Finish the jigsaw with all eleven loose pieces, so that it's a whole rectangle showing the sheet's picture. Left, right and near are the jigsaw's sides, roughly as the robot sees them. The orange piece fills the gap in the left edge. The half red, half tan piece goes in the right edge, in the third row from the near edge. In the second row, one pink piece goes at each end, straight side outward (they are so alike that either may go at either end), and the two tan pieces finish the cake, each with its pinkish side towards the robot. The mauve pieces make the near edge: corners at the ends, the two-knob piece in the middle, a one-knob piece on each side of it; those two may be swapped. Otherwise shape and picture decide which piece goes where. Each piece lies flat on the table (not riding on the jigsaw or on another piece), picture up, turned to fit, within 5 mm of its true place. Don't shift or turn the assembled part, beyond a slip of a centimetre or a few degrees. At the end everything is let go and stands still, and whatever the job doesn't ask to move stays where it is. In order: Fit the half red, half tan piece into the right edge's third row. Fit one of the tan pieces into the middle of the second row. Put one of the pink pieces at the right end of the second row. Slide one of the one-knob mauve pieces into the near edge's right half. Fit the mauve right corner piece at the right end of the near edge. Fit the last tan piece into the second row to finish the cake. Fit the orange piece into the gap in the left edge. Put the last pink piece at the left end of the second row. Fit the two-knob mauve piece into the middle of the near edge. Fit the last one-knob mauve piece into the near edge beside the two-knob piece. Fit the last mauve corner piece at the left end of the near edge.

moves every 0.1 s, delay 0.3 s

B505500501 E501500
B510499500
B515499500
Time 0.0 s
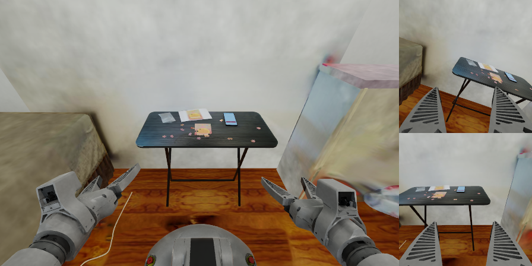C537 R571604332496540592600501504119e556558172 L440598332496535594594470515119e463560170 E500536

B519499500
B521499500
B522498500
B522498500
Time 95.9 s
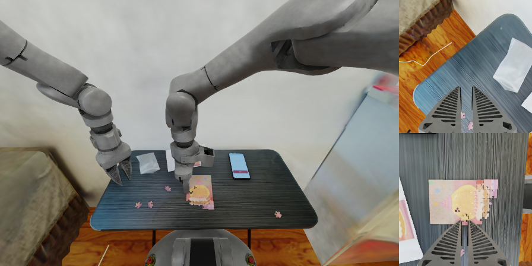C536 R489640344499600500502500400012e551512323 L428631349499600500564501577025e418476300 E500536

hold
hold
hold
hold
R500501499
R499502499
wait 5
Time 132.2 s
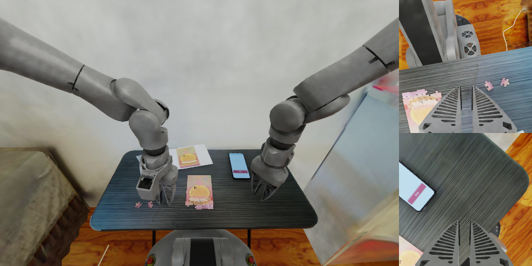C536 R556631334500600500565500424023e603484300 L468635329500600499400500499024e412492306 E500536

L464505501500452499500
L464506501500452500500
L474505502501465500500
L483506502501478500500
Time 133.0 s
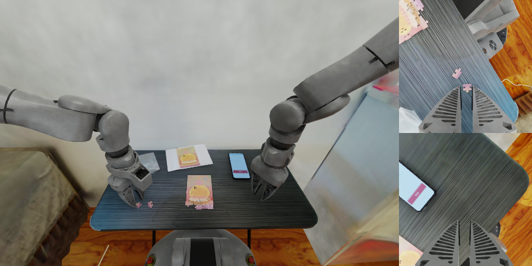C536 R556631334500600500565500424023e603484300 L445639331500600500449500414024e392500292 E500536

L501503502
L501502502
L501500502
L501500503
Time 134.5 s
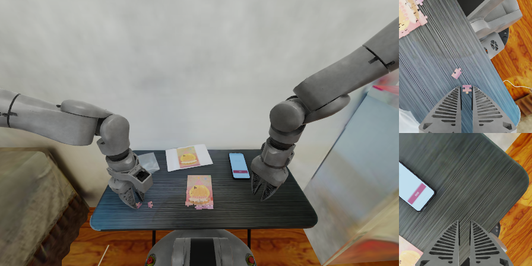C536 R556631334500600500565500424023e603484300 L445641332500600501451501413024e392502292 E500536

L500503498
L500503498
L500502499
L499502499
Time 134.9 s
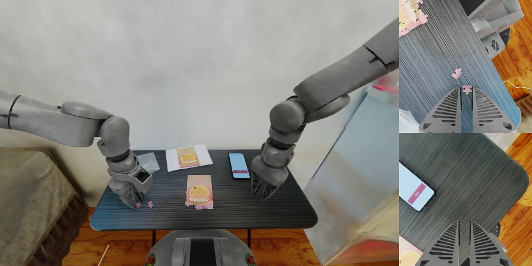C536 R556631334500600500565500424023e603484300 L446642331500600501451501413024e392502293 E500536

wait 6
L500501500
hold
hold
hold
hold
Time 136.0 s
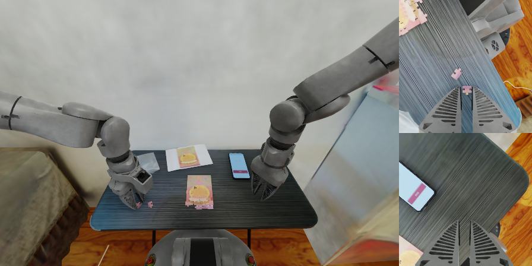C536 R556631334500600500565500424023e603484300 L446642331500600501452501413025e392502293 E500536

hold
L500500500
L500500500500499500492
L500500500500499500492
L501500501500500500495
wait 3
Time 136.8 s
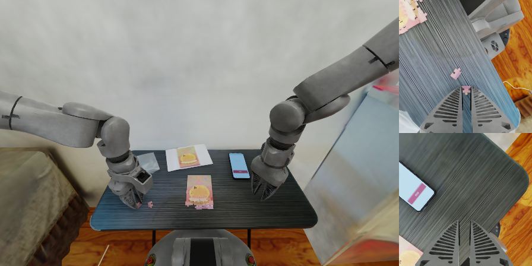C536 R556631334500600500565500424023e603484300 L445642331500600501452500412017e393502293 E500536

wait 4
L501496500
L501492500
L510491500500506499500
L519493499500511499500
L543494499500526500500
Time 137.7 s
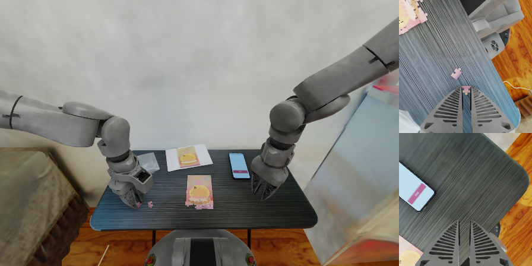C536 R556631334500600500565500424023e603484300 L445641331500600501452501412017e394502294 E500536

L562496497500538500500
L570499494499543501500
L569500493499542501500
L568501493500542501500e555504533
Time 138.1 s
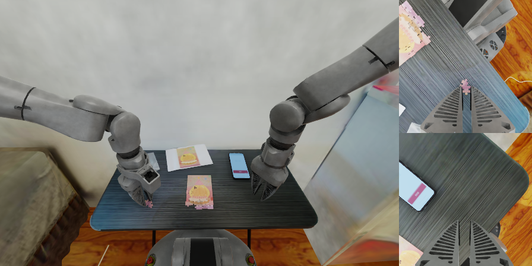C536 R556631334500600500565500424023e603484300 L461638331501600501428502431017e402499301 E500536

L568502493500543501500e558507529
L549505492499531501500
L531505494499520501500
L513504498500510501500
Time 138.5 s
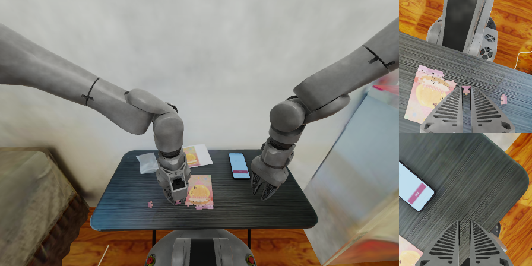C536 R556631334500600500565500424023e603484300 L489637330501600501402502482017e421498314 E500536

L504504499500504501500
L500504500
L499504501
L499504501
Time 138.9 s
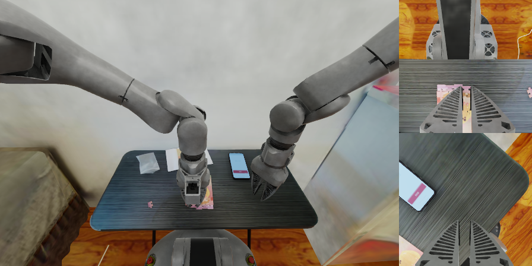C536 R556631334500600500565500424023e603484300 L497639329501600500400501499017e432499318 E500536

L499503501e504496500
L499503500e505495500
hold
hold
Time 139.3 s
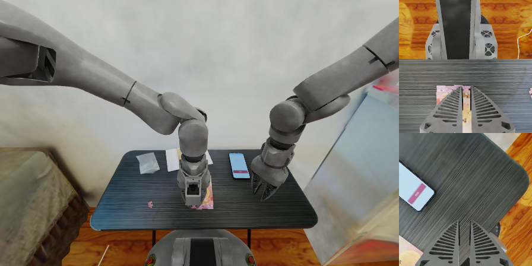C536 R556631334500600500565500424023e603484300 L497641329500600499400500499017e432500318 E500536

hold
hold
hold
hold
hold
L500501500
L499501500
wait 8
L500500500500500500515
L500500500500500500515
L500500500500500500509
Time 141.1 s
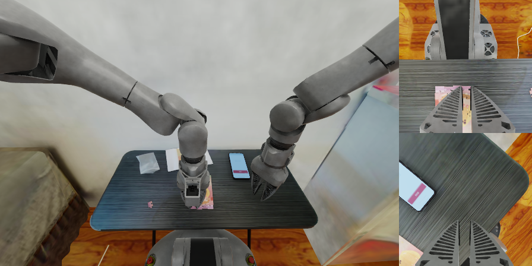C536 R556631334500600500565500424023e603484300 L497641329500600500400500500017e434499319 E500536

hold
hold
hold
L500497500
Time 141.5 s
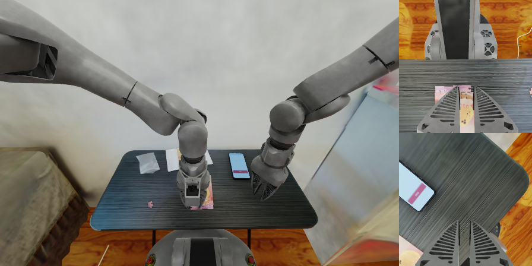C536 R556631334500600500565500424023e603484300 L497641329500600500400500500031e432499318 E500536

L500493500500499499500
L493487500500497499489
L486482501500495500489
L467485503501489500495
L452490504501485500500
L447494506500483500500
L447497509501482500500
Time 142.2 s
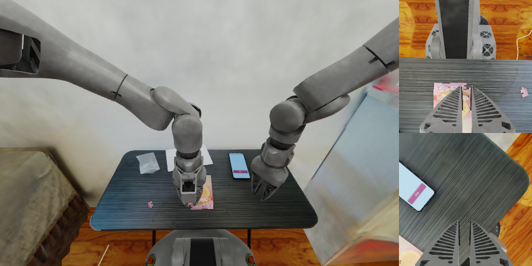C536 R556631334500600500565500424023e603484300 L490636329501600500400501492019e425496314 E500536

L447502508501482500500
L447504507501483499500
L462506506501487499500
L478506504501492499500
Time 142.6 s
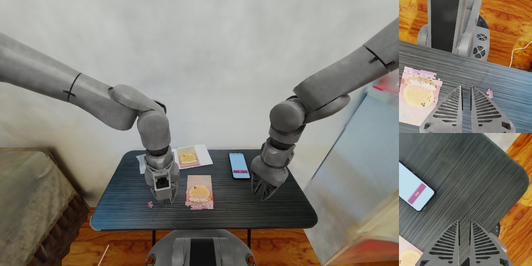C536 R556631334500600500565500424023e603484300 L468636330500600500405500469019e410495306 E500536

L490506503500496500500
L497505503
L500505502
L501504501
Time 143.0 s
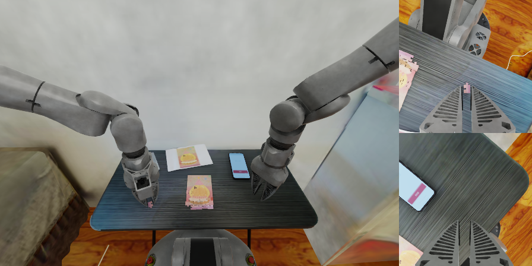C536 R556631334500600500565500424023e603484300 L456639331500600500410500457019e401497300 E500536

L501503501
L500502502
L500501502
L500500502
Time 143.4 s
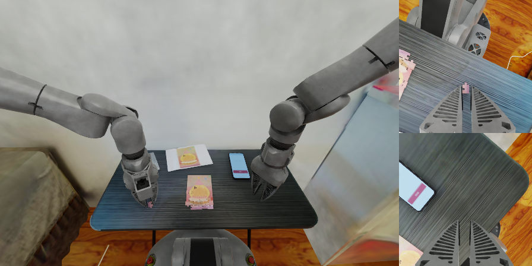C536 R556631334500600500565500424023e603484300 L456641331501600499410500456019e401498300 E500536

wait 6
L501501501501501500500
L501502501
L501503499500501500500
L500503499
L499503500
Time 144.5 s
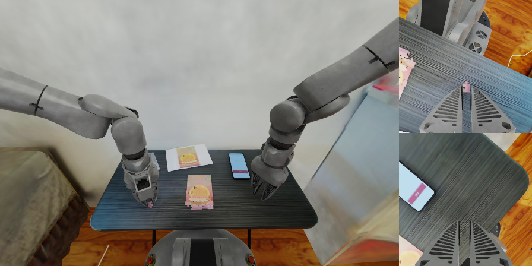C536 R556631334500600500565500424023e603484300 L456641332500600501410501457019e401498301 E500536

L499502500
L500502499
L500502499
hold
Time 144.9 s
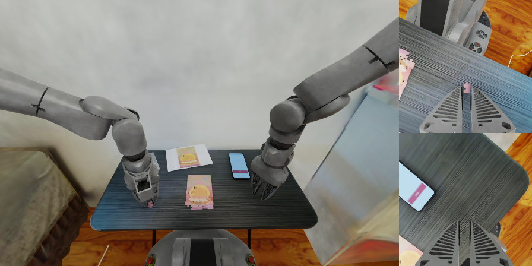C536 R556631334500600500565500424023e603484300 L456642332500600501410501457019e401499301 E500536

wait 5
L499501500500501500492
L499501500500501500493
hold
hold
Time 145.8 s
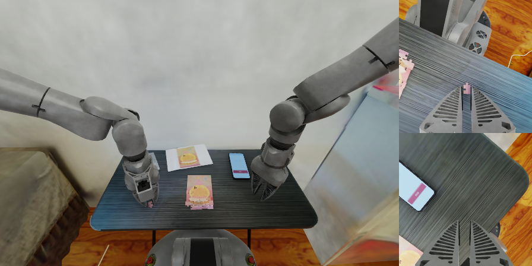C536 R556631334500600500565500424023e603484300 L456642332500600501409500458016e401499301 E500536

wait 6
L500497500
L500493500
L506493499499494500500
L512495496499489499500
L525496496500477500500
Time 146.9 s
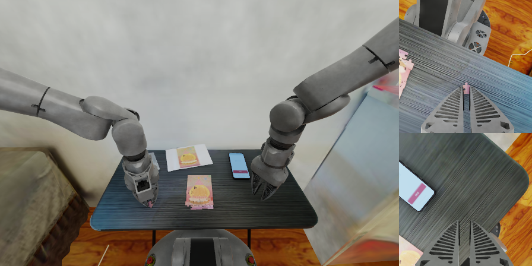C536 R556631334500600500565500424023e603484300 L456641333500600501409501458013e402498302 E500536

L536496493499467500500
L537499491499465501500
L534502490499467501500
L529503490498470501500
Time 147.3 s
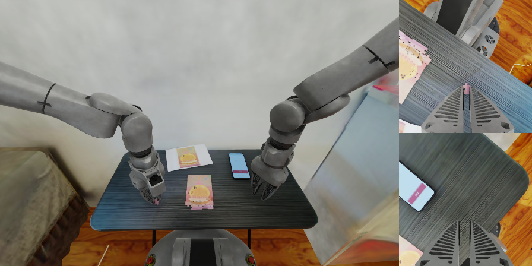C536 R556631334500600500565500424023e603484300 L466638333502600502426502432013e405500305 E500536

L525504489498473501500
L521505490498477501500
L517506489498480501500
L512506490498485501500
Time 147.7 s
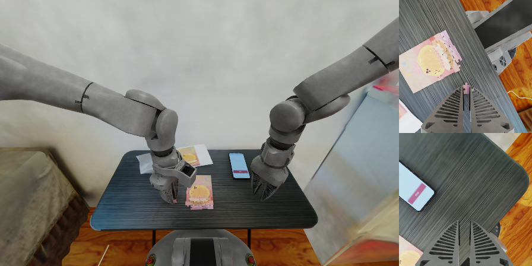C536 R556631333500600500565500424023e603484300 L481636333502600502463503407013e413507312 E500536

L507507490498489501500
L508504493498491501500
L510499501500492501500
L509499502501492501500
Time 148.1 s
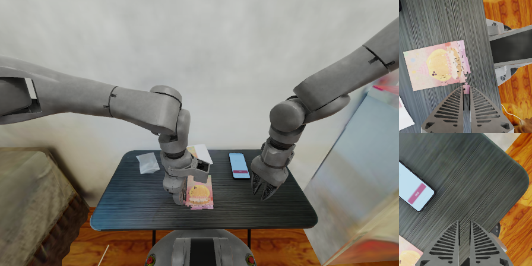C536 R556631333500600500565500424023e603484300 L486638329501600501485501401013e419515317 E500536

L509499501501492500500
L506500501500494500500
L504500500500496500500e510490502
L502500498e510485501
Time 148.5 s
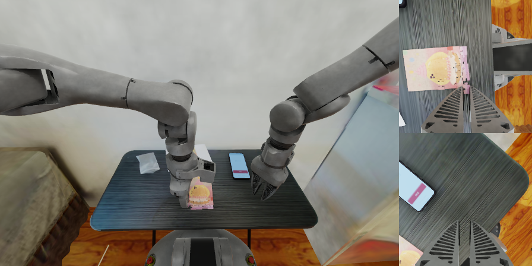C536 R556631333500600500565500424023e603484300 L490638330500600501496501400013e425512319 E500536

L503498502
L503498502
L501501499e508486499
L500501498e510481499
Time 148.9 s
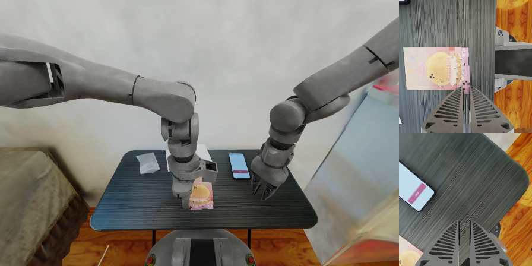C536 R556631333500600500565500424023e603484300 L491638330500600502500502400013e428508319 E500536

L504497502
L503497502
L501500499e509486499
L500501498e512482498
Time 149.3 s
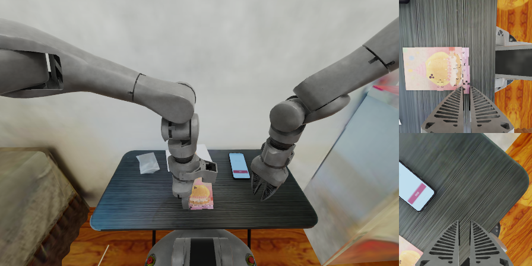C536 R556631333500600500565500424023e603484300 L491639330500600502500502400013e430504319 E500536

L503497501
L500500499
L499502498e511486498
L498503498e513485498
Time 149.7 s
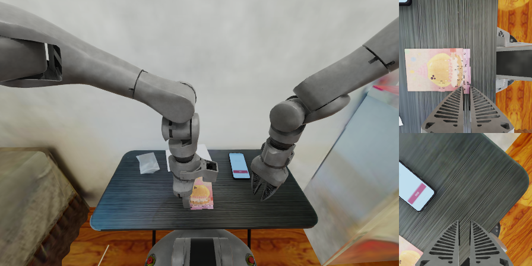C536 R556631333500600500565500424023e603484300 L492639330500600502500502400013e433500319 E500536

L502501503
L499504500
L498505499
L498505499e509492499
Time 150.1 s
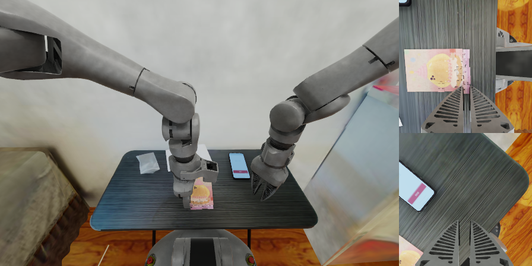C536 R556631333500600500565500424023e603484300 L492639330500600501500501400013e435497318 E500536

L498505499e510491499
hold
L498501500
L497502499
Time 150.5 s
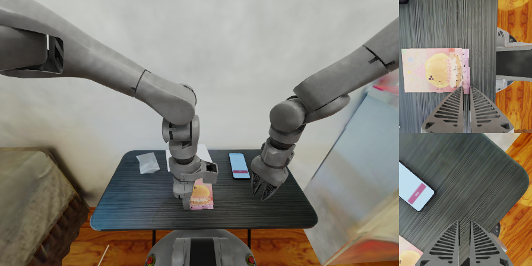C536 R556631333500600500565500424023e603484300 L492641330500600501500501400013e436497318 E500536

L497502499
hold
hold
hold
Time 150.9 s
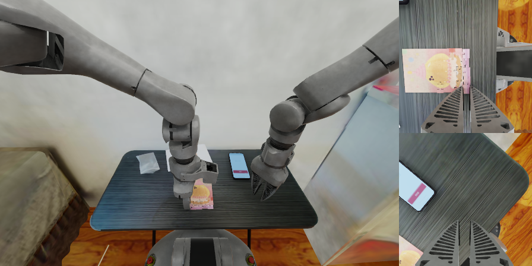C536 R556631333500600500565500424023e603484300 L492641330500600501500501400013e437496318 E500536

hold
hold
L499500500
L498500499
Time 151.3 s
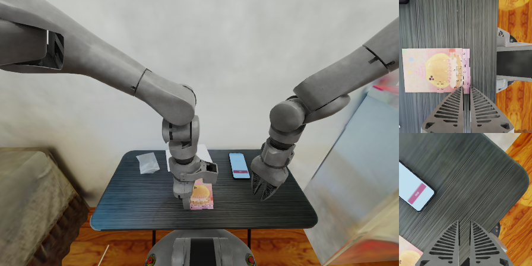C536 R556631333500600500565500424023e603484300 L491641330500600501500501400013e438495318 E500536

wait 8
L500500501500500500520
L500500501500500500520
L500500500500500500511
hold
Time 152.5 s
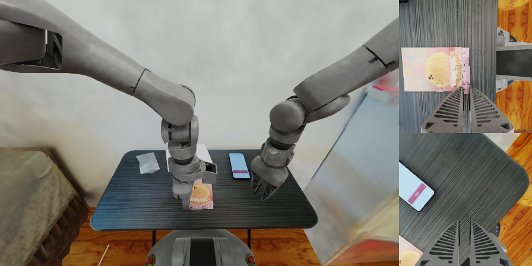C536 R556631333500600500565500424023e603484300 L491641329500600501500501400021e437495318 E500536

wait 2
L500497501
L500494500
L498493502499504500493
L496494502499508500493
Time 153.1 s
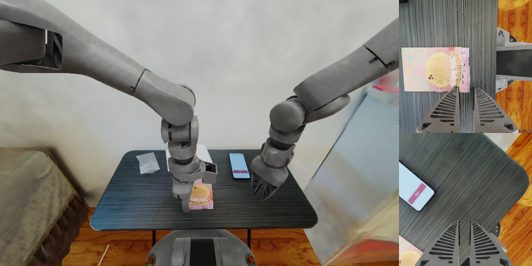C536 R556631333500600500565500424023e603484300 L491640329500600501500501400031e437495318 E500536

L489491508500520500500
L485487510500531500500
L483482511500537500500
L483480513500540499500
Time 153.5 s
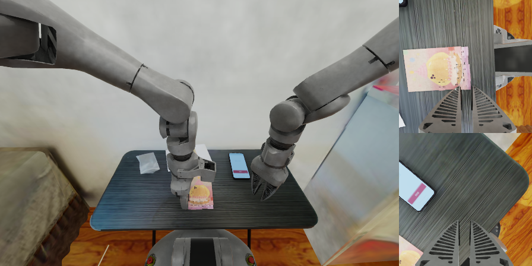C536 R556631333500600500565500424023e603484300 L488638331500600500485500401023e436491316 E500536

L482478515500543499500
L482477515501544499500
L481477516501545499500e476490486
L480477516500545499500e475497489
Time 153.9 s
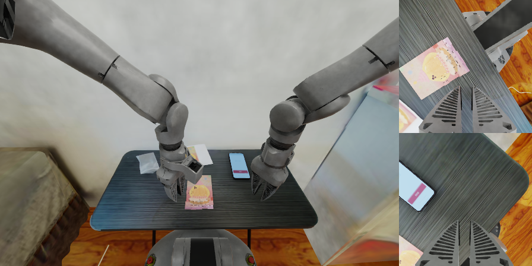C536 R556631333500600500565500424023e603484300 L480632335500600500434500425023e431482310 E500536

L484485511499532499500
L490490507499520500500
L496496504500509500500
L499499502
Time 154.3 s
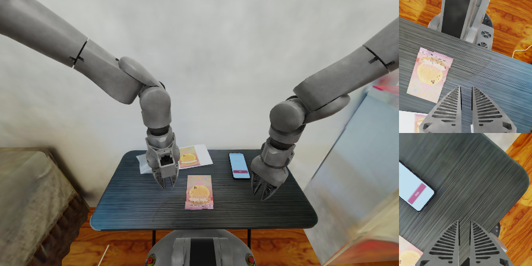C536 R556631333500600500565500424023e603484300 L472625341501600500403501474023e425478306 E500536

hold
hold
hold
hold
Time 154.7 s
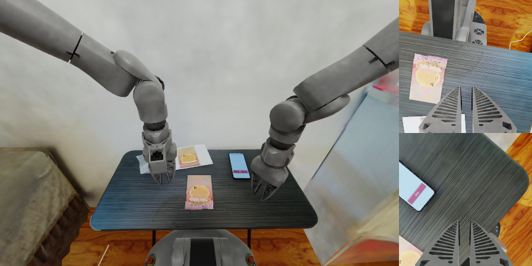C536 R556631333500600500565500424023e603484300 L471623342501600500402501482023e424478305 E500536

hold
hold
hold
hold
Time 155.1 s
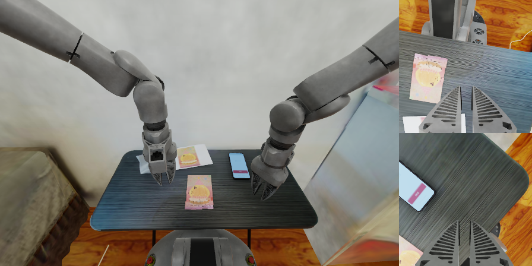C536 R556631333500600500565500424023e603484300 L471623342501600500402501482023e424478305 E500536

hold
hold
hold
hold
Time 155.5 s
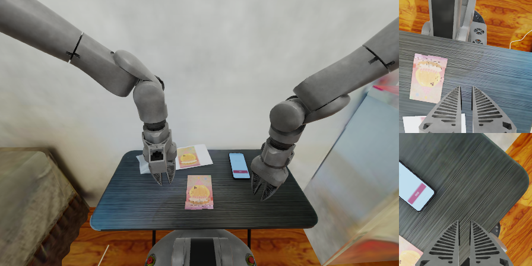C536 R556631333500600500565500424023e603484300 L471623342501600500402501482023e424478305 E500536

hold
hold
hold
hold
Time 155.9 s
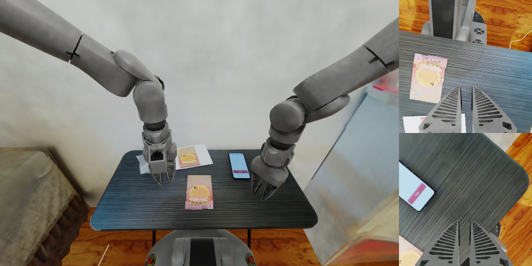C536 R556631333500600500565500424023e603484300 L471623342501600500402501482023e424478305 E500536

done
